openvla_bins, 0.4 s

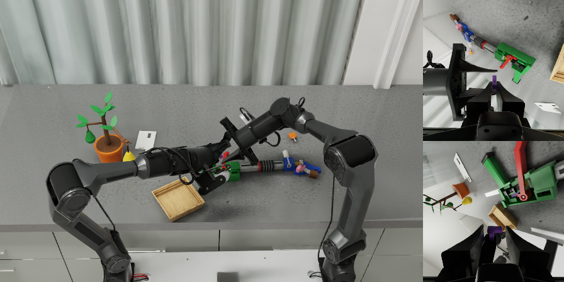R 31 33 1308, -77 51 37, 59 79 14, 38. L 8 41 1281, 40 -5 91, -78 50 37, 7. Camera 1065, 0 -71 -70

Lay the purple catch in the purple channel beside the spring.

137 114 115 128 128 128 100 128 129 129 127 127 128 0
